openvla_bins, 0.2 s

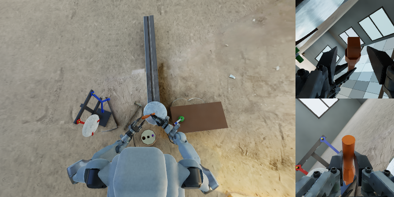R 33 138 1267, -76 -60 23, 46 -25 85, 16. L -45 181 1311, 63 -71 31, -60 -70 -40, 43. Camera 1516, -1 -36 -93

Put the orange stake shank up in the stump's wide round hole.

128 128 128 128 128 128 0 132 124 130 128 128 128 106
